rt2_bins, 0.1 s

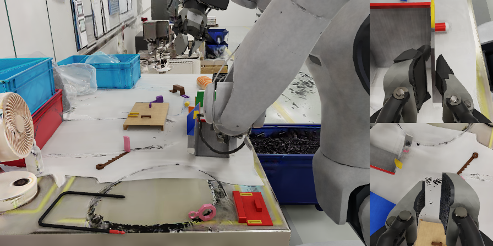R 426 -20 262, 15 66 -73, 93 15 33, 14. L 321 68 79, -11 -81 -57, -99 14 0, 3. Camera 447 791 400, -2 -93 -38, -100 2 0

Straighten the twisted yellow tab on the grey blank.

0 126 128 123 128 124 142 223 128 128 128 128 128 128 255
